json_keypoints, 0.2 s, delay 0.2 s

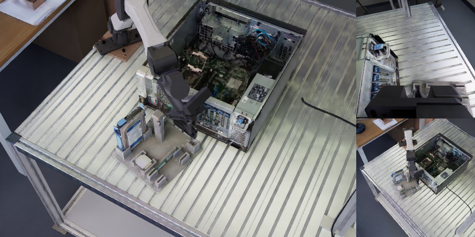R 557 6 116, 60 27 -75, 35 -93 -5, 12. Camera 1226 -387 1235, -52 27 -81, 47 88 0
{"arm": {"points": [484.7, -26.5, 206.5, 551.3, 21.0, 117.2, 562.7, -9.3, 115.5]}}

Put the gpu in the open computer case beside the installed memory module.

{"arm": {"points": [483.3, -26.2, 209.1, 552.4, 16.3, 120.1, 559.6, -2.4, 119.0]}}
